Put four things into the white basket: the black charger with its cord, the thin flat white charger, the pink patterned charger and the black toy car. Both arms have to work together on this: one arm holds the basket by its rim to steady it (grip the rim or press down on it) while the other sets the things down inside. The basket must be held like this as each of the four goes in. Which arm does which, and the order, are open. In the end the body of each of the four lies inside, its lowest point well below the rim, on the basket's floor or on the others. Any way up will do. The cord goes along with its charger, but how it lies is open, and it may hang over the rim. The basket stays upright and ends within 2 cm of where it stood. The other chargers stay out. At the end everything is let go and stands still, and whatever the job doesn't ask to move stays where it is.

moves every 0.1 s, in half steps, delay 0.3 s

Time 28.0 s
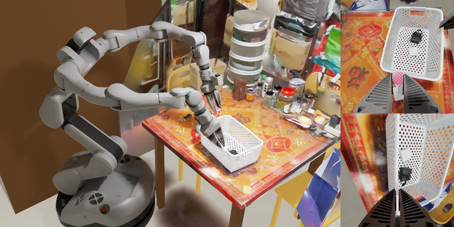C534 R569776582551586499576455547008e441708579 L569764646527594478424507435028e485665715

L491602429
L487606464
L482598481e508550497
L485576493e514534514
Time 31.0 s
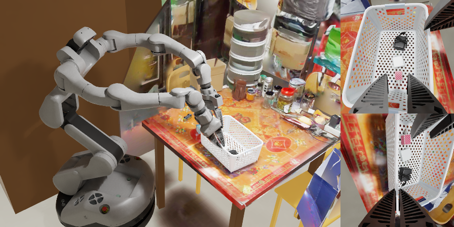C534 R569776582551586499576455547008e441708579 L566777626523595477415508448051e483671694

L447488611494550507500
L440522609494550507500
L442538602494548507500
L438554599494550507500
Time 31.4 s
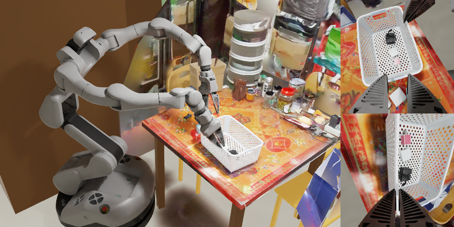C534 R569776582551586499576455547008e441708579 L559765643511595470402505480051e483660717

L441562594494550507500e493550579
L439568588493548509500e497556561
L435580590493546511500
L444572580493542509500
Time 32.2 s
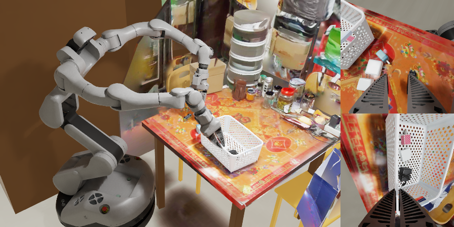C534 R569776582551586499576455547008e441708579 L539785682482594470412499548051e482672744

L476520511495512504500
L485510499495504504500e504500488
L490504491e503494490
L498490477493500498500
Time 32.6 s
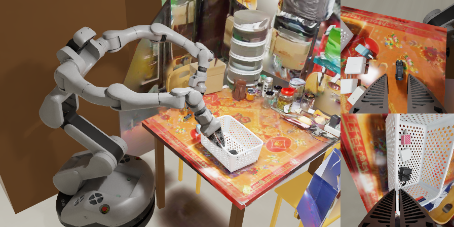C534 R569776582551586499576455547008e441708579 L534792691475593473421497562051e483678743

L496492478492498501500
L492498484494498502500
L493498486494498502500
L493498488
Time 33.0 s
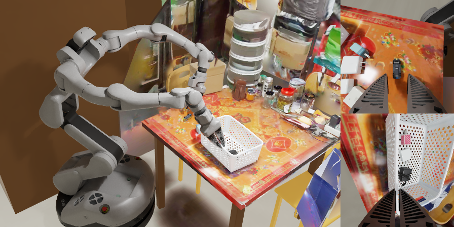C534 R569776582551586499576455547008e441708579 L533794693474593474422496563051e484678741

L497498491
L498498494
hold
hold
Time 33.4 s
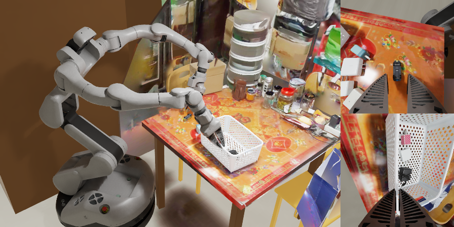C534 R569776582551586499576455547008e441708579 L532793691474592472422497563051e484678742

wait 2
L499508496
L495518491500498500500
L490530489
L486540490
L487542494
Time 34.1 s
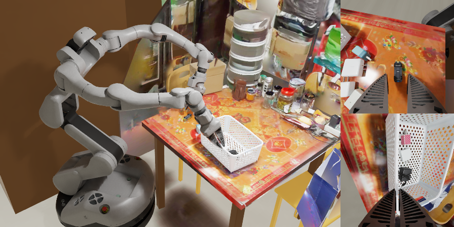C534 R569776582551586499576455547008e441708579 L533794690474592471422498562051e484678742

L488540496e508506482
L489530500e506500481
L498510490
L504502492
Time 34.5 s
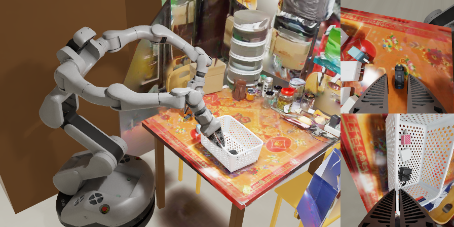C534 R569776582551586499576455547008e441708579 L530800688474592470421497561051e484680741

hold
hold
hold
hold
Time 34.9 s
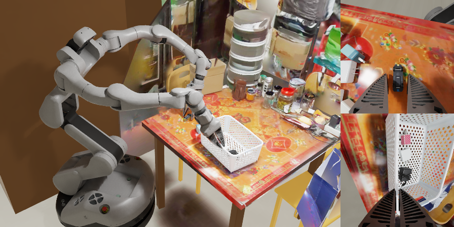C534 R569776582551586499576455547008e441708579 L529803687474592471421497562051e485680739

L498502501500500500460
L500500500500500500460
L500500500500500500468
L499500503500500500477
L499500503500500500477
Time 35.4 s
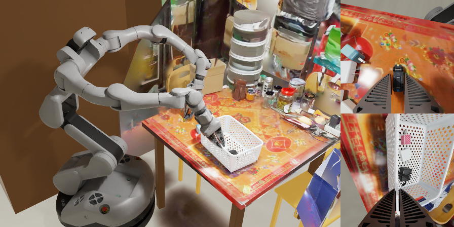C534 R569776582551586499576455547008e441708579 L530803687474592471421497562029e485680738

L500500500500500500477
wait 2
L510484488498492501490
L522468473496482499490
L540440451495470498490
L552422438492462496490
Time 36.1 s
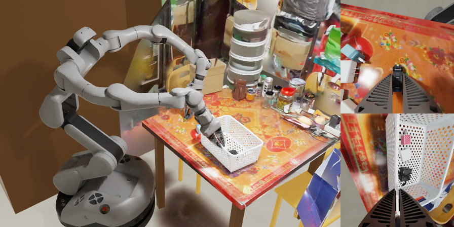C534 R569776582551586499576455547008e441708579 L530803687474592471421497562024e485680739

L561410429490456497490
L564406425490452497490
L565408423490452497490
L565410423490452497490
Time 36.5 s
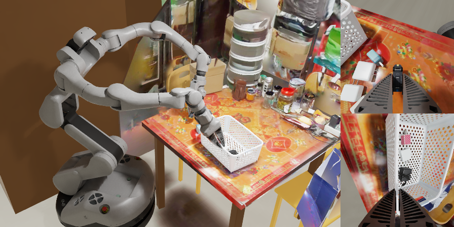C534 R569776582551586499576455547008e441708579 L537792677482591462409500542024e483673741

L564420419490452497490
L563426415492454496490
L566440412493454498490
L568452407493454498490e515502454
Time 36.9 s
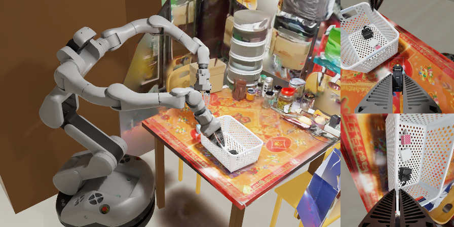C534 R569776582551586499576455547008e441708579 L550775661498587451400503508024e481665741

L573486407493454498490e524526444
L567530416492452503490
L563566422495452504490
L557584424494454502490
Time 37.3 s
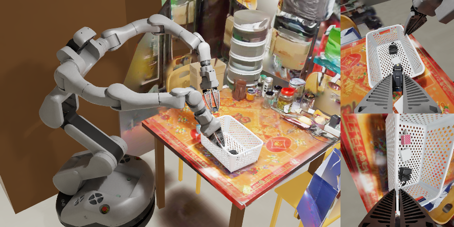C534 R569776582551586499576455547008e441708579 L566760641519583447403505475024e482662734

L547604436492456503490
L541614444492456501490
L532608459494460500490e508594442
L520598463494466502490e501588444
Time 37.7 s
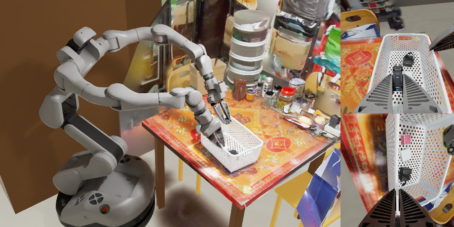C534 R569776582551586499576455547008e441708579 L580770625536580452418503443024e487672719

L510588479495476504490
L507570485496482501490
L509542488498486501490
L505530490498488501490
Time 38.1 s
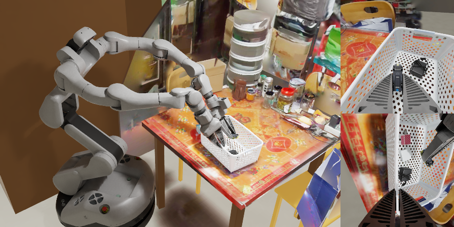C534 R569776582551586499576455547008e441708579 L588788617549577459436499423024e489688707

L504520492498492501490
L502516495498494501490
L501508497
hold
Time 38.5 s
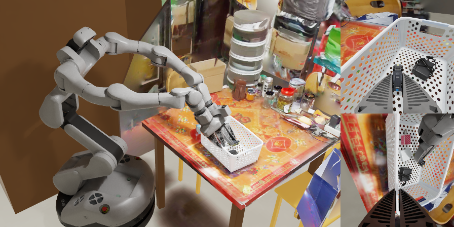C534 R569776582551586499576455547008e441708579 L589796615552577463444498417024e488694701

hold
hold
hold
hold
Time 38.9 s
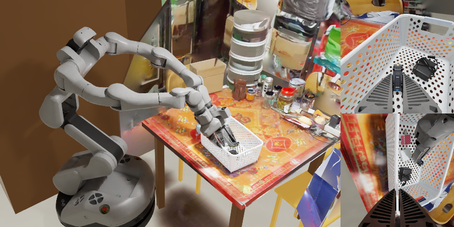C534 R569776582551586499576455547008e441708579 L589798615553577464445498416024e487695699

L500498500500500500517
L500498500500500500517
L489480506500500500516
L480460514
L467430525
L457410535
L456404537
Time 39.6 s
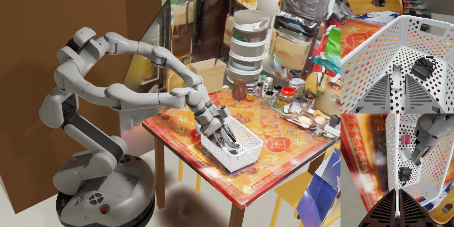C534 R569775582551586499576455547008e441708579 L588796615553577463446497416039e488694703

L457406539e495478585
L465420532e493484569
L466448529
L476466522
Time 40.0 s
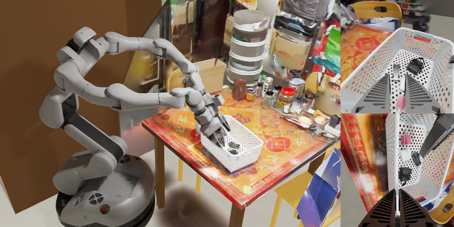C534 R569775582551586499576455547008e441708579 L579778620553577463446497416039e489689719

L488468513
L495484508
L499492503
hold
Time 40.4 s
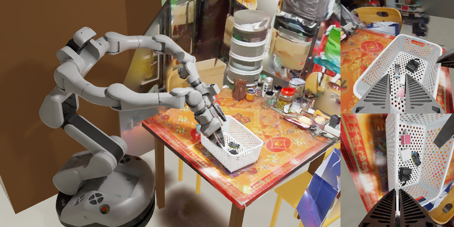C534 R569775582551586499576455547008e441708579 L573768625553577463446497416039e488686728

hold
hold
hold
hold
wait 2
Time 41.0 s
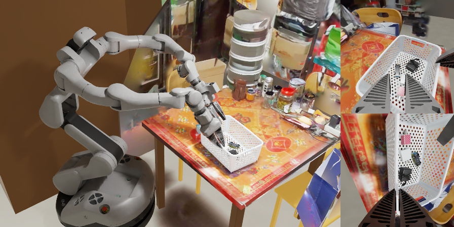C534 R569775582551586499576455547008e441708579 L573767625553577464446497416039e488685729

hold
R500500500500500500530
R500500500500500500530
R492486501500500500523
R485472499
R475454494
R470444494
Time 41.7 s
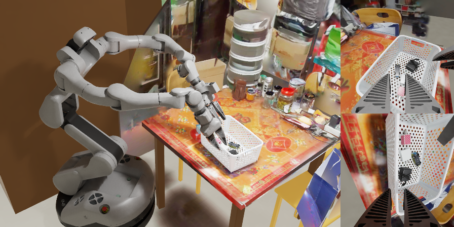C534 R569775582551586499576455547034e441707578 L573767625553577464445498416039e488685729

R472448493
R476456494e479472461
R481468494e485472469
R491468493
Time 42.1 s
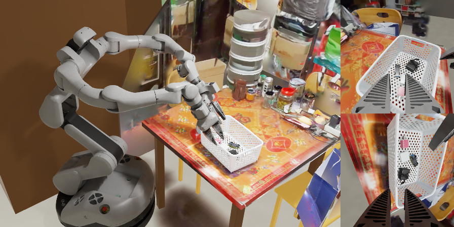C534 R564766582551586499576455548036e438705571 L573767625553577464445498416039e488685729

R496484495
R497498497
hold
hold
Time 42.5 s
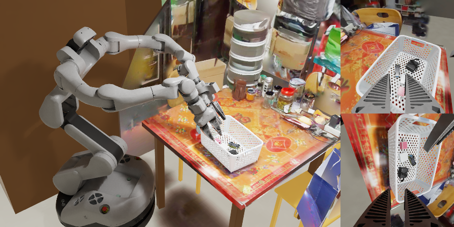C534 R561760582552586499576455547036e435702566 L573767625553577464445498416039e488685729

hold
hold
hold
hold
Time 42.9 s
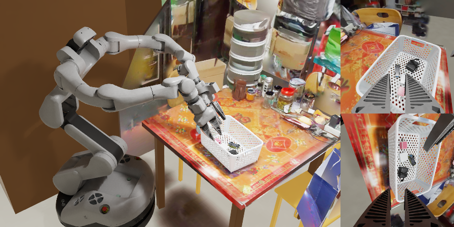C534 R561760582552586499576455547036e435702566 L573767625553577464445498416039e488685729

hold
hold
hold
hold
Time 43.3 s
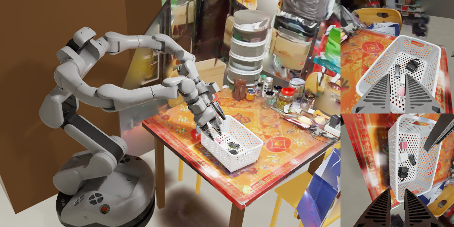C534 R560760582551586499576455547036e435702566 L573767625553577464445498416039e488685729

hold
hold
hold
hold
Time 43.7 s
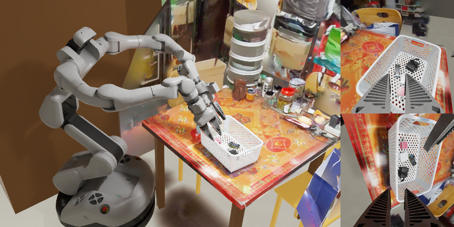C534 R560760582551586499576455547036e435702566 L573767625553577464445498416039e488685729

done
